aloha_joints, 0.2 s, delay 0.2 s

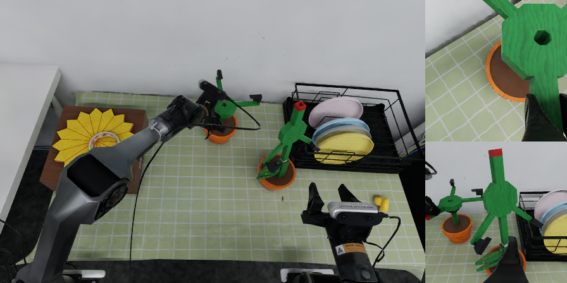R joints -2 13 -14 2 20 -2, 197 -304 327, 96 -2 -27, -2 -100 -1, 58. L joints -37 131 -107 -1 35 -3, 468 -60 180, 44 -34 -83, -60 -80 0, 20. Camera 5 -2 893, 47 -7 -88, -1 -100 8
[-0.649, 2.285, -1.875, -0.009, 0.617, -0.056, 0.20, -0.038, 0.222, -0.237, 0.028, 0.350, -0.029, 0.58]

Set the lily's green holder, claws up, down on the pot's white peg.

[-0.648, 2.307, -1.854, -0.011, 0.583, -0.044, 0.05, -0.038, 0.222, -0.237, 0.028, 0.350, -0.029, 0.58]
